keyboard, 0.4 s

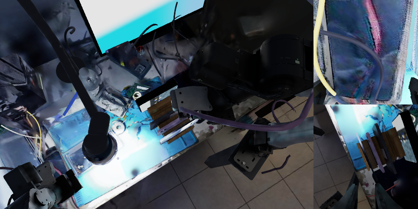R 99 492 161, -35 94 -2, -15 -4 99, 18. L -306 731 -26, -10 99 14, 80 0 59, 89. Camera 762, 0 94 35, 100 0 0

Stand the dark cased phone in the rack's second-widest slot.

L> f4
